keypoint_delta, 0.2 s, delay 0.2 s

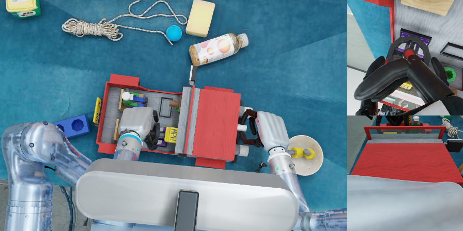R 186 991 134, -85 51 12, 14 0 99, 16, tips -28 100 105, -50 114 131, -53 87 95, -55 85 65, -70 83 53. L -53 1011 119, 62 74 -25, 4 29 96, 74, tips 28 88 131, 44 147 141, 38 76 82, 48 74 63, 62 70 51. Camera 1112, 0 99 17, 100 0 0

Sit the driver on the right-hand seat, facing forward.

R500500500502500516498500484t500500500i500499500 L478448530513491507497498492t500501500i500500500
